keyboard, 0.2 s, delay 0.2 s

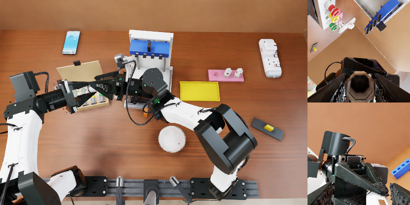R -179 591 340, -99 -11 12, 1 68 74, 56. L -207 626 334, 83 26 49, -21 -68 71, 25. Camera 886, 0 91 41, 100 0 0

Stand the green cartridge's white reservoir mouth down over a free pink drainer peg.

R> f2 s1 L> x25
